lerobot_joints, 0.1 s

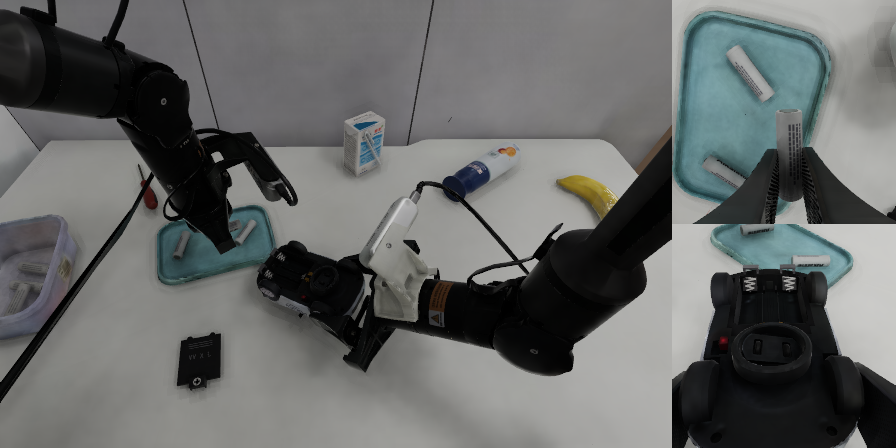R joints 39 113 -22 -18 -59 -8, 243 -24 68, 45 75 -49, 87 -48 8, 80. L joints -28 106 -66 6 44 26, 333 138 88, 16 -4 -99, -84 -53 -12, 13. Camera 3 -15 465, 66 -2 -75, -2 -100 1
{"right_j1.pos": 38.6, "right_j2.pos": 113.3, "right_j3.pos": -21.6, "right_j4.pos": -17.6, "right_j5.pos": -58.7, "right_j6.pos": -7.6, "right_grip.pos": 80, "left_j1.pos": -27.9, "left_j2.pos": 105.6, "left_j3.pos": -66.1, "left_j4.pos": 5.6, "left_j5.pos": 44.3, "left_j6.pos": 26.3, "left_grip.pos": 13}

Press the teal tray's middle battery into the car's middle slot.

{"right_j1.pos": 38.6, "right_j2.pos": 113.3, "right_j3.pos": -21.6, "right_j4.pos": -17.6, "right_j5.pos": -58.7, "right_j6.pos": -7.6, "right_grip.pos": 39, "left_j1.pos": -32.5, "left_j2.pos": 103.5, "left_j3.pos": -69.4, "left_j4.pos": 5.7, "left_j5.pos": 51.1, "left_j6.pos": 43.4, "left_grip.pos": 0}
